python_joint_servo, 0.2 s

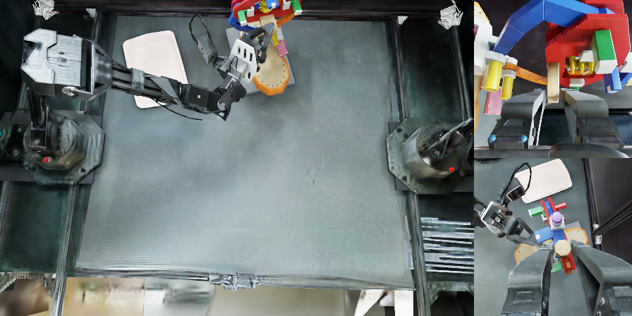R joints -51 3 -21 34 76 -47, 280 -82 366, 1 70 -71, 100 -3 -2, 16. L joints 7 23 15 115 63 135, 237 -49 204, 87 -49 1, -1 -1 100, 14. Camera -284 22 937, 28 0 -96, 2 -100 1
right.servo_j([-0.893, 0.058, -0.365, 0.598, 1.332, -0.820])
right.gripper.move(0.016)
left.servo_j([0.123, 0.395, 0.268, 2.007, 1.098, 2.356])
left.gripper.move(0.014)

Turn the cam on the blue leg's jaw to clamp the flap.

right.servo_j([-0.886, 0.049, -0.356, 0.598, 1.331, -0.820])
right.gripper.move(0.000)
left.servo_j([0.124, 0.395, 0.265, 2.004, 1.097, 2.360])
left.gripper.move(0.000)
